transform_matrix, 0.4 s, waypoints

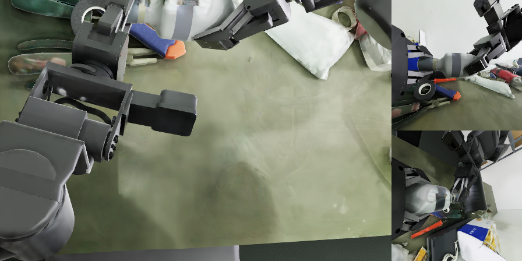R 429 24 162, -11 75 -65, 98 -1 -18, 72. L 427 131 167, 87 -31 -38, -40 0 -92, 37. Camera 151 181 721, 20 -24 -95, -4 -97 24
right matrix: 0.138 0.984 -0.109 0.429 0.657 -0.009 0.754 0.024 0.741 -0.176 -0.648 0.162; gripper: 0.072
left matrix: -0.284 -0.398 0.872 0.427 -0.951 0.000 -0.309 0.131 0.123 -0.917 -0.379 0.167; gripper: 0.037

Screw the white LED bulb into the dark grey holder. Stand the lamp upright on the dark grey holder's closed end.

right matrix: 0.444 0.813 -0.377 0.425 0.653 -0.005 0.757 0.027 0.614 -0.582 -0.533 0.163; gripper: 0.031
left matrix: -0.313 -0.124 0.942 0.426 -0.949 0.000 -0.315 0.130 0.039 -0.992 -0.118 0.164; gripper: 0.000
